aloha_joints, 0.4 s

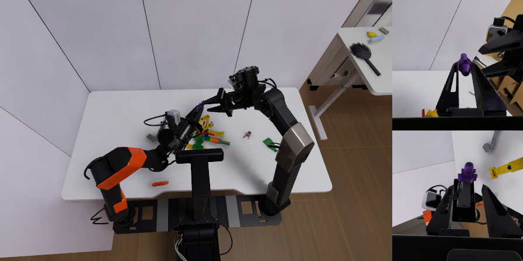R joints 28 105 -120 53 39 62, 308 -48 295, 22 83 -51, -15 -49 -86, 38. L joints -59 102 -46 -73 22 -21, 311 -19 279, 81 -56 19, -57 -67 48, 17. Camera -144 24 921, 49 -3 -87, -5 -100 1
[-1.027, 1.778, -0.801, -1.269, 0.387, -0.368, 0.18, 0.485, 1.830, -2.096, 0.930, 0.682, 1.083, 0.41]

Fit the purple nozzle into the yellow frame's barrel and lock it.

[-1.027, 1.778, -0.801, -1.269, 0.387, -0.368, 0.00, 0.447, 1.812, -2.129, 0.983, 0.703, 1.059, 0.41]
